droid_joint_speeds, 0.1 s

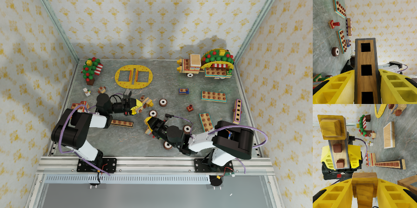R joints 68 88 20 59 19 92, 191 37 141, 65 75 -16, -9 -13 -99, 31. L joints -11 93 25 68 71 -91, 260 78 179, 9 -100 0, 1 0 100, 31. Camera -165 3 954, 49 -1 -87, 0 -100 1

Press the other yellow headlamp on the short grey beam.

[-0.04, 0.04, 0.08, -0.07, -0.06, -0.01, 1.00, 0.00, 0.00, 0.00, 0.00, 0.00, 0.00, 1.00]
